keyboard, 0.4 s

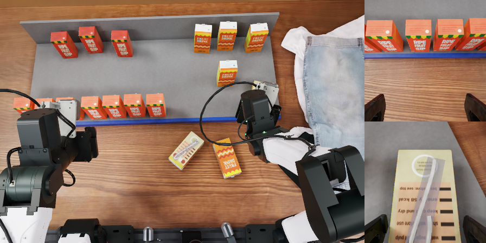R 207 859 332, 19 70 69, 96 1 -27, 61. L -251 689 198, -1 81 58, 100 -1 2, 69. Camera 901, -2 95 31, 100 2 0

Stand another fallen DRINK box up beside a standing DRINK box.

R> s1 x19 L> x1
